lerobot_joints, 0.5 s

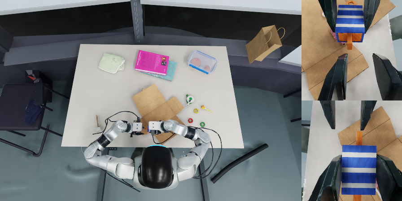R joints -60 -47 52 -27 48 53 30, 219 24 85, -2 68 -73, 100 0 -2, 36. L joints -32 75 -33 -28 -41 26 -54, 206 74 86, -3 -75 -66, -100 1 4, 30. Camera 57 32 1079, 33 -1 -94, 2 -100 1
{"right_j1.pos": -60.5, "right_j2.pos": -46.7, "right_j3.pos": 52.3, "right_j4.pos": -27.2, "right_j5.pos": 47.6, "right_j6.pos": 52.9, "right_j7.pos": 30.3, "right_grip.pos": 43, "left_j1.pos": -32.0, "left_j2.pos": 74.5, "left_j3.pos": -32.6, "left_j4.pos": -27.6, "left_j5.pos": -40.7, "left_j6.pos": 26.2, "left_j7.pos": -53.6, "left_grip.pos": 36}

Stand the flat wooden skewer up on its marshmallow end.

{"right_j1.pos": -57.8, "right_j2.pos": -43.4, "right_j3.pos": 40.5, "right_j4.pos": -22.2, "right_j5.pos": 62.5, "right_j6.pos": 71.2, "right_j7.pos": 9.6, "right_grip.pos": 38, "left_j1.pos": -22.8, "left_j2.pos": 83.4, "left_j3.pos": -23.2, "left_j4.pos": -19.9, "left_j5.pos": -51.8, "left_j6.pos": 26.5, "left_j7.pos": -45.6, "left_grip.pos": 70}
